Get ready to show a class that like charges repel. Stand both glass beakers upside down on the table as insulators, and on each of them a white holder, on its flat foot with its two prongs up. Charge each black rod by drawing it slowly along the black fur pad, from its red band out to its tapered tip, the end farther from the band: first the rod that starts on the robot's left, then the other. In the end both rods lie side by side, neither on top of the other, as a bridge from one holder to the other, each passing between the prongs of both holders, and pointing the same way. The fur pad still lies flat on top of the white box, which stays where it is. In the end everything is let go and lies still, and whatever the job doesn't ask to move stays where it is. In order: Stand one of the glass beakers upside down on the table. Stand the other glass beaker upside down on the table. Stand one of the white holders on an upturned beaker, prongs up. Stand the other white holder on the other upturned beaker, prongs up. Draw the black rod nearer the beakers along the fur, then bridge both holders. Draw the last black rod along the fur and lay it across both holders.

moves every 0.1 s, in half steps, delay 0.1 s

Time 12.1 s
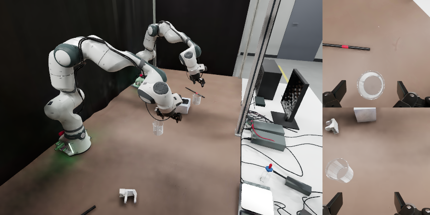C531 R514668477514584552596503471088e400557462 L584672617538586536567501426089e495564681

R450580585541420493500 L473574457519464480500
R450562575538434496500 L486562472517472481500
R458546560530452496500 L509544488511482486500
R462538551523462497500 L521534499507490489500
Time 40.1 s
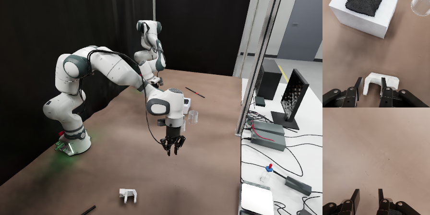C531 R512684416495599487595509531035e411566451 L494692587543590494501493400036e471556681

R442526370544522512500 L428506529494524464500
R445528371547524511500 L442512522493520468500
R438530375547524509500 L465522510495514478500
R432528376545522508500 L481532504496510489500
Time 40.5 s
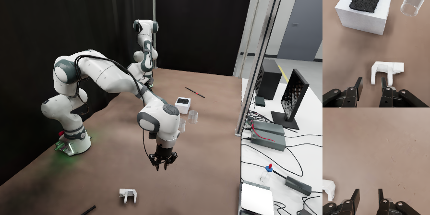C531 R497686393487599507597511520035e409569439 L486693592558580487490491401036e465555681

R425524390544520506500 L489534495499508496500
R421520406540518503500 L492536492
R429518426537516500500 L490530490
R435518442533514499500 L486524489
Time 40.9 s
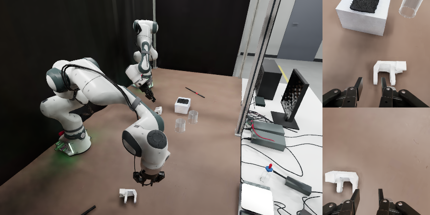C531 R483689377485596523598513512035e407573429 L486695593560579486488491401036e465556680

R450522458527510498500 L485518486
R462526469523508497500 L485514484
R485534486519506496500 L485514484
R502540498515504495500 L485514486
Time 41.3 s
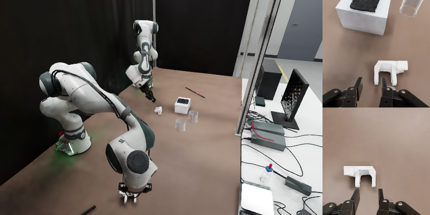C531 R470691369485593534599513507035e404576423 L486696593560579485488491401036e465556679

R515538506513502495500 L485512486
R521532509512500494500 L486508489
R523522505510500494500 L492504492
R526514502508500494500 L497500497
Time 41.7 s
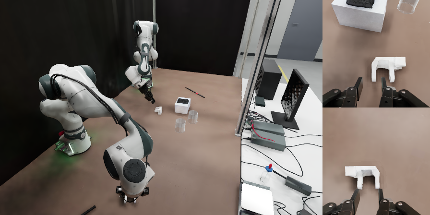C531 R468695369484592537599514506035e404578421 L484698592559579485486491401036e466557677

R527510500506500491500
R527508500506500491500 L502496502
R527508500506500491500 L502496502
R527508500506500493500 L502496502
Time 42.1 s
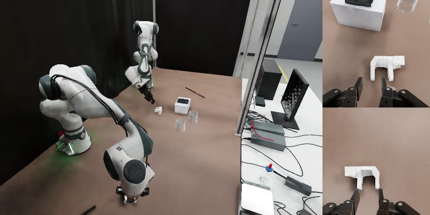C531 R469696370485592537599513506035e404578421 L484698591559579484486491401036e466558676

R521510497505500495500 L502496502
R515510497 L502496502
R508508500 L502496502
L502496502
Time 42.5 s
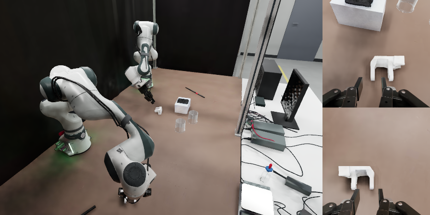C531 R471697369488591539599511506035e405580420 L484698591559579484486491401036e466558676

R498496502 L502496502
R497492503 L502496502
R495492503 L502496502
R495494503 L502496502
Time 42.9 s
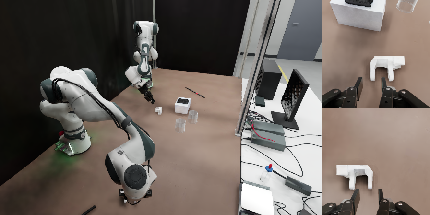C531 R472697369488591540599511506035e405581419 L484698591559579484486491401036e466557676

R495496503 L502496502
R495498503 L502496502
R497498503 L502496502
R498498502 L501498504
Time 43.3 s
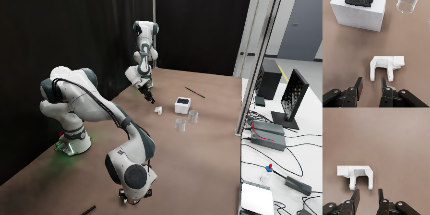C531 R472697369487591540599511506035e405581419 L484698591559579484486491401036e466557677

R496498501 L501500504
R496498501 L501502504
R496498501 L501502504
R498498502 L501502504
R497498503
R497498503
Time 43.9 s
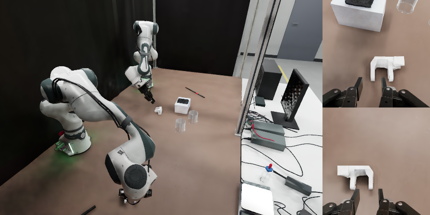C531 R472697369487591540599511506035e405581419 L484698591559579484486491401036e466557677

R497498503
R497498503
R497498503
R497498503
R498500502
hold
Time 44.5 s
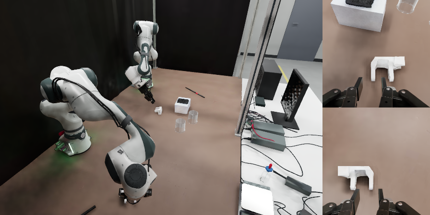C531 R471697370487591540599511506035e405580419 L484698591559579484486491401036e466557677

hold
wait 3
R500516502 L504512499
R499530506 L511526496
R498546510 L518542494
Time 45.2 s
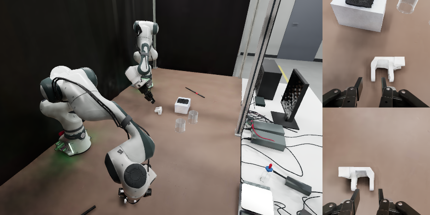C531 R471697370487591540599512506035e405580420 L485698591559579484486490402036e466557677

R499560512 L522558493
R501564513 L521568490
R504564511 L517572488
R506558508 L514564483
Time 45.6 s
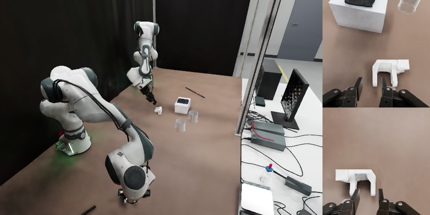C531 R469703373486591540599512506035e406580420 L488702592560578483485490402036e468559675

R509552504 L511556478
R510544500 L510546476
R513538499 L508540475
R513530497 L505536477
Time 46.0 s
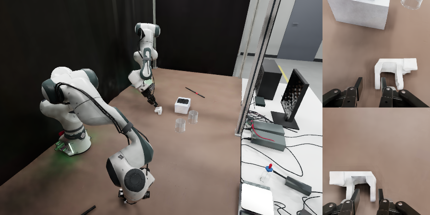C531 R468708375486591540599512506035e406581419 L490707592560579484486491401036e470561671

R513526497 L505532479
R513522495 L503528480
R513520495 L501526480
R513520495 L500524482
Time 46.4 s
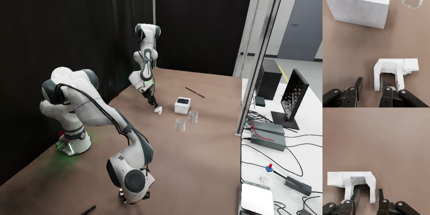C531 R468710375486591540599513506035e407582419 L491709592559579484486491401036e471562669

R513520495 L500522482
R513518497501500496464 L500522484500498502464
R511512496500500498464 L500516490500498502464
R509506496500500498465 L501510494500500500466
